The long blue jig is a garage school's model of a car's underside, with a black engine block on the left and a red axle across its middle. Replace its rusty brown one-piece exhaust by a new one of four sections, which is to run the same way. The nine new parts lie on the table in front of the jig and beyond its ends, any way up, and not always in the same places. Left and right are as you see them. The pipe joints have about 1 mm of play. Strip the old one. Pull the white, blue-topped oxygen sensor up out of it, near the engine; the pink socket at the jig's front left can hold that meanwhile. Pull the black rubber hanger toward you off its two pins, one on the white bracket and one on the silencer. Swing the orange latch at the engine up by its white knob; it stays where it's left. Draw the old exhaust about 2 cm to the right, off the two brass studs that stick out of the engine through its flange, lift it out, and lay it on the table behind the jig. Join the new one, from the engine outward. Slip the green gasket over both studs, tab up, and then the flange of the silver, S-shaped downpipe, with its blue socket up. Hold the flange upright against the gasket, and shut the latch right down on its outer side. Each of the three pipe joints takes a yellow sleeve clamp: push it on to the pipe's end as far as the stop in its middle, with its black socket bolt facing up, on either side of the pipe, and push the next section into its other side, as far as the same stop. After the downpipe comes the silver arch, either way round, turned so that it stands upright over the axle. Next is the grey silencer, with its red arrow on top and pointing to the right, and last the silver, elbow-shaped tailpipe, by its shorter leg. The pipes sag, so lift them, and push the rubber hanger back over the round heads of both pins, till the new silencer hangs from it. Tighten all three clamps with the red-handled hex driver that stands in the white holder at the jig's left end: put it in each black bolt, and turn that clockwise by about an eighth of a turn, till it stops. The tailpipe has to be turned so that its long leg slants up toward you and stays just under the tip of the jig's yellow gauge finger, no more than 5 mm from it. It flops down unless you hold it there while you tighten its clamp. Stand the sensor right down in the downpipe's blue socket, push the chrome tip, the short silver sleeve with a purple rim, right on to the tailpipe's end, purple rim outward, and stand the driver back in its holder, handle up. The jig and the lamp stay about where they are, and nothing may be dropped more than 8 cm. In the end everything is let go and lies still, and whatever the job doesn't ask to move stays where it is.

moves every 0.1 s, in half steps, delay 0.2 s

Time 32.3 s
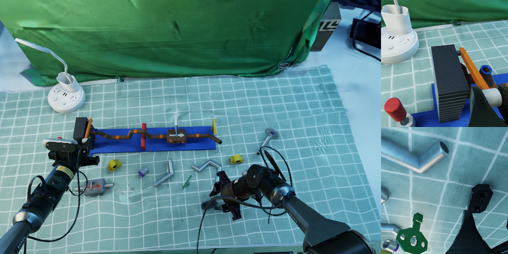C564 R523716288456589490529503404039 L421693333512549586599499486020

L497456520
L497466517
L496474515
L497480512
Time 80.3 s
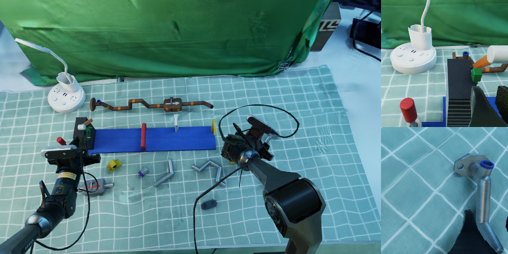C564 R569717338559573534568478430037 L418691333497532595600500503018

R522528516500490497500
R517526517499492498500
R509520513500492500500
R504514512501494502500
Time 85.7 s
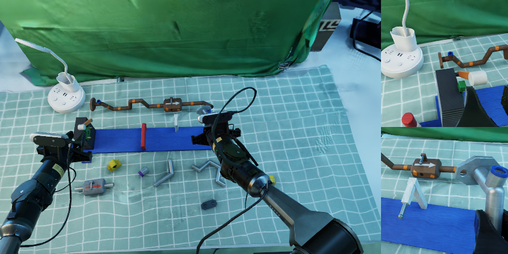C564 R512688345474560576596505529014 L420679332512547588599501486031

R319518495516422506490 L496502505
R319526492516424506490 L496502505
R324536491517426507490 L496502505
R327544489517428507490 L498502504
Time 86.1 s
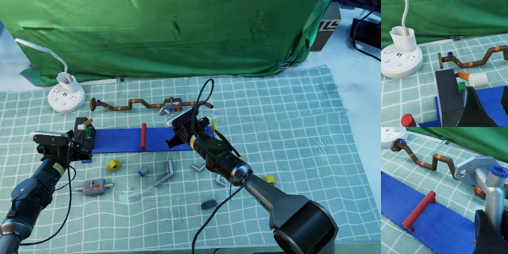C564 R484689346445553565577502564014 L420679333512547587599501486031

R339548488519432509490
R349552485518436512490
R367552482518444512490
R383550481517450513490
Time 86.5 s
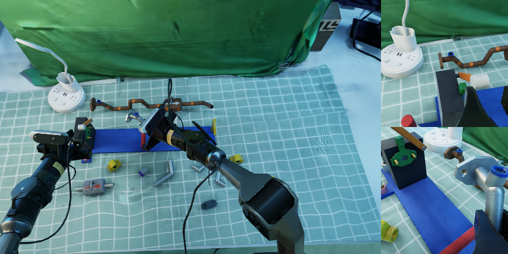C564 R459697348424545547551496586015 L420680333512547587599500487031

R404542480515458511490
R419536480513464511490
R439530480510470510490
R450526479507476510490
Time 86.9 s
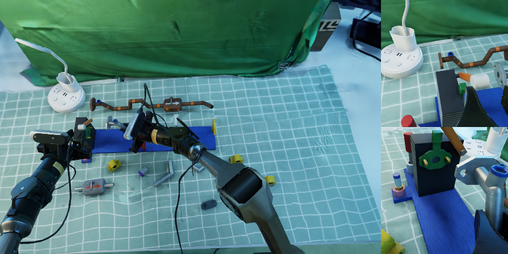C564 R444705348413537533532490594015 L420680333512547587599500486031

R460522479505480506490
R464518481502484506490
R464514481502486506490
R463512480499488506490
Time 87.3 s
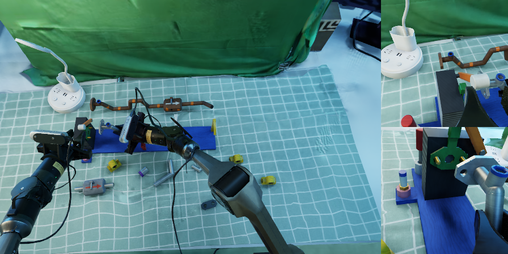C564 R438708348410534528525486596015 L420680333512547587599500486031

R466510477498488504490
R471506477497490502490
R480506480495492503490
R486506481495494503490
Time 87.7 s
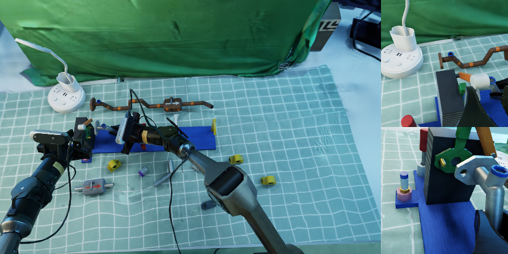C564 R434709348409532526522484596015 L420680333512547587599500486031

R490508483495494503490
R491508484495494503490
R491508484495494503490
R491508484495494503490
R492504486495496503490
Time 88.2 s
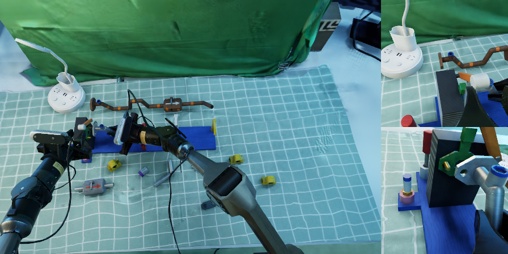C564 R433709347409532526521484596015 L420680333512547587599500486031

R493500490
R495498494
hold
hold
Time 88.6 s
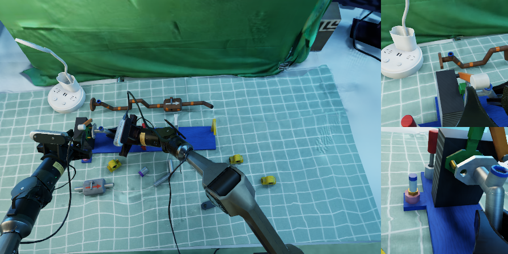C564 R432710345408532523520486597015 L420680333512547587599500486031

hold
hold
R500502500499500498490
R502502499496502498490
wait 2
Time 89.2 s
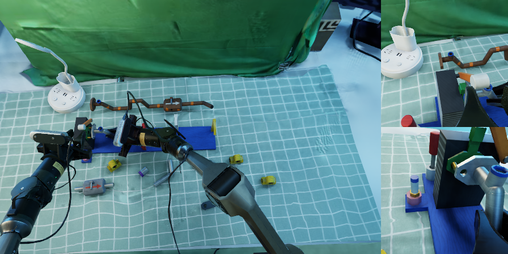C564 R432710345408531523520488597015 L420680333512547587599500486031

hold
hold
hold
hold
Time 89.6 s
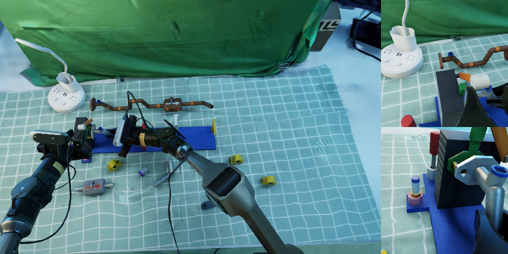C564 R432710345408532523520488597015 L420680333512547587599500486031

hold
hold
hold
hold
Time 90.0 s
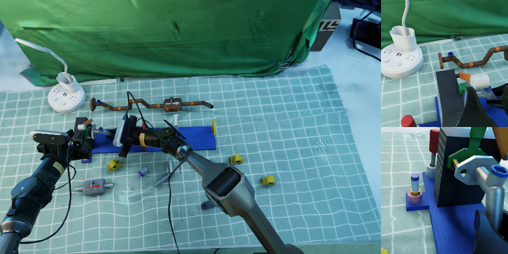C564 R432711345408533523520488597015 L420680333512547587599500486031

hold
hold
hold
hold
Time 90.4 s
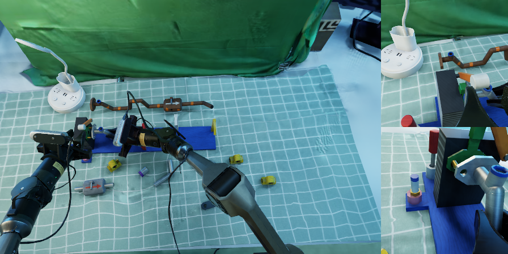C564 R432710345408532523521488597015 L420680333512547587599500486031

hold
R497500500
hold
R499500498500502500490
hold
R499500498
hold
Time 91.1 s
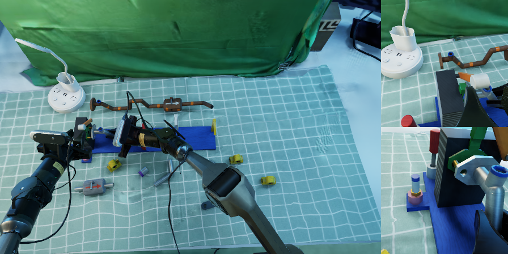C564 R432710345409533524521488597015 L420680333512547587599500486031

R498498497
R497498495
R494498495
R494498495
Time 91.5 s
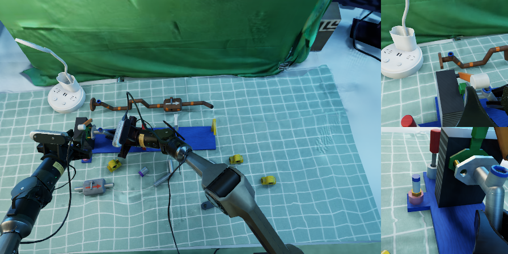C564 R432711344409533524521488597015 L420680333512547587599500486031

R494498495
R495498496
R495498496
R497498495
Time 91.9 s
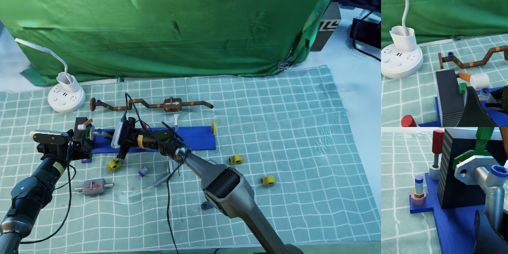C564 R431711344409533524521488597015 L420680333512547587599500486031

R497498495
R497498495
R497500495
R495500496
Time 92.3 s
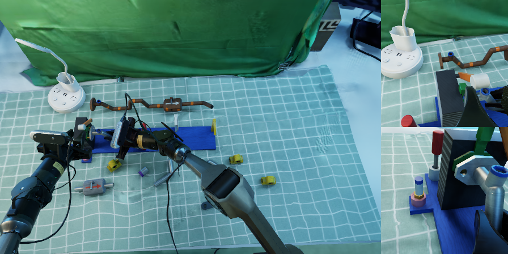C564 R431710343409533525522488597015 L420680333512547587599500486031

R492500496
R490500497
R487500499
R484500499
R484500499
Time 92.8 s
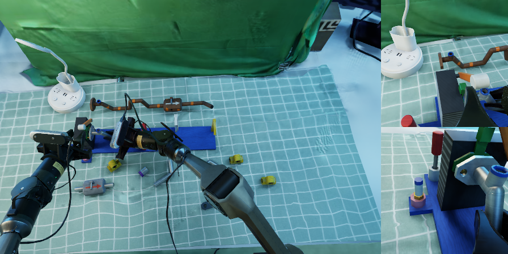C564 R430710344409533525522488597015 L420680333512547587599500486031

R488500501
R490502500
R493500500
R496502501
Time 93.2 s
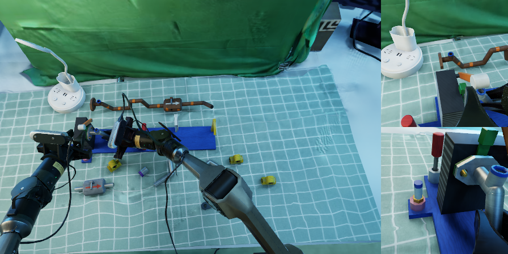C564 R429710344409533525522487597015 L420680333512547587599500486031

R496500501
R496502501
hold
hold
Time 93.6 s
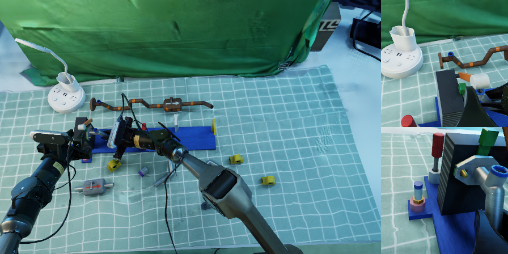C564 R429710344409533525522487597015 L420680333512547587599500486031

hold
hold
hold
hold
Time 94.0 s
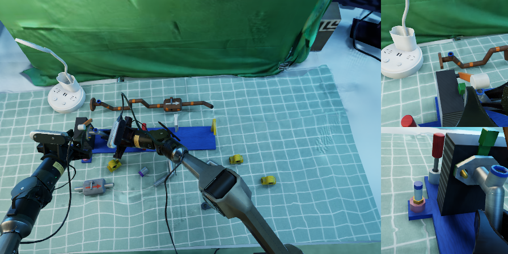C564 R428710344409533524521487597015 L420680333512547587599500486031

L501504509
L504508519
L505512528
L507514534
L508512529
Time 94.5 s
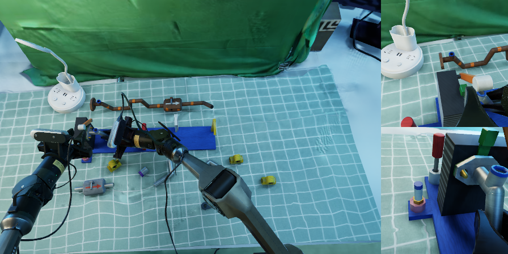C564 R428710344409533524521487597015 L420681336512548587599500487031

L505508521
L503504510500500500495
L501502504
hold
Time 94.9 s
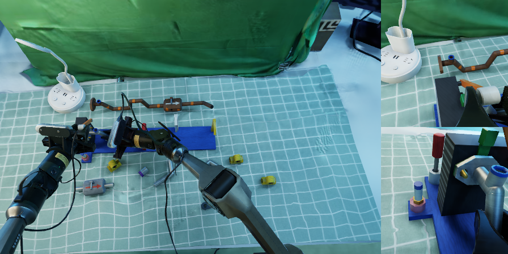C564 R428710344409532524521488597015 L420683339512548587599500487029

hold
hold
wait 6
L502500499500502500482
L502500499500500500482
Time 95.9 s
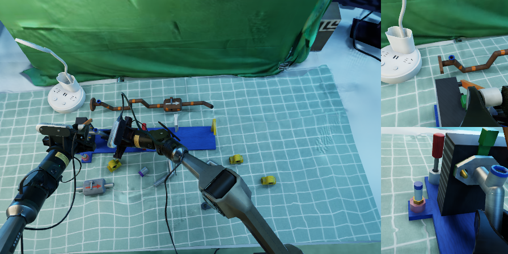C564 R428710344409532524521488597015 L420683340512548587599500487023

L500500500500500500490
L500500500500500500490
L500500500500500500490
L500502497
L501504494
L501510487
L500516480
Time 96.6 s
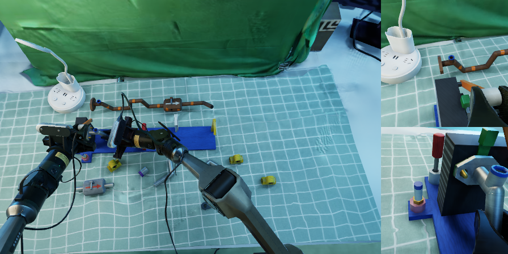C564 R428710344409532524521488597015 L421683340512548587599500487020

L501524474
L500530473
L501532474
L501536477
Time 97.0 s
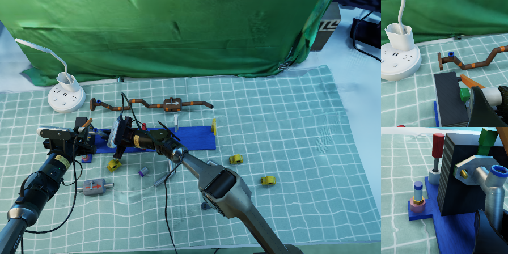C564 R428710344409532524521488597015 L421685337512548587599500487020

L500536480
L500536483
R498498497500500497490 L501538484
R498498497 L499538486
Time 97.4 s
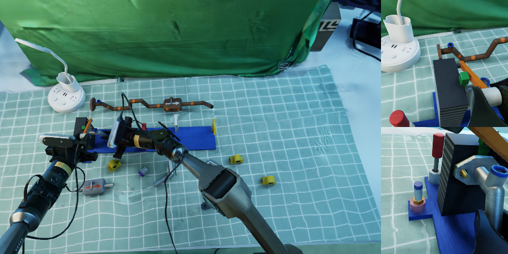C564 R428710344409532524521488597015 L421690334512547587599500487020

R498498497 L500530490
R495496494502498496490 L500526493
R495496494504498495490 L499522496
R494496492504498495490 L499522496
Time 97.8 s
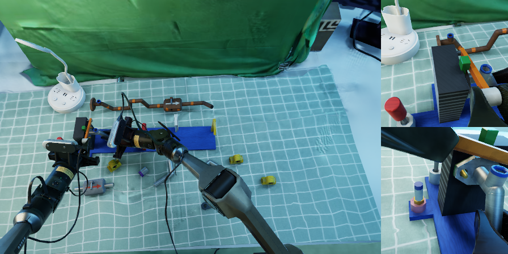C564 R428710344409533524521489597015 L421694333512548587599500487020

R494496492504498495490 L500522497
R493496490 L502520499
R493496490 L502516499
R493496490 L502510499
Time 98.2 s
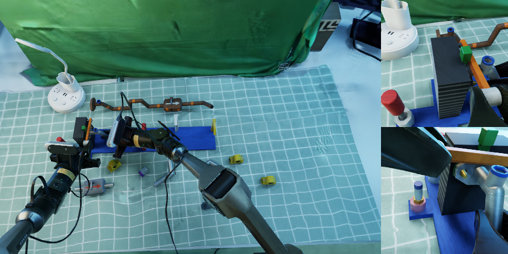C564 R428710344409534524521488597015 L421698332512548587599499487020

R493496490 L502508499
R493496490 L502506499
R493496490 L502504499
R493496490
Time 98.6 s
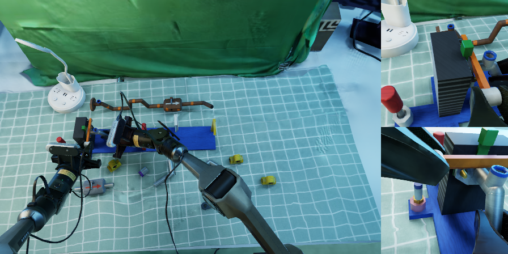C564 R428710344409535524521488597015 L421699332512548587599500487020

R493496490
R493496490
R493496490
R493496490
R493496490
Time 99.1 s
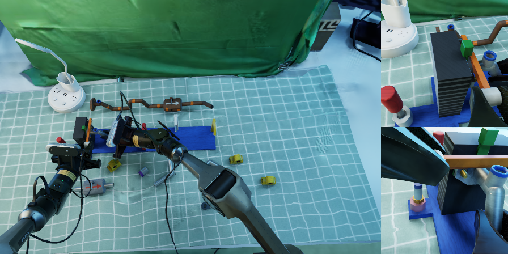C564 R428710344409535524521488597015 L421699332512548587599500487020

R493496490
R495496489
R495496489
R495496489
R495496489
R495496494
R499498498502498499490
R501498502500500500490
R503500505
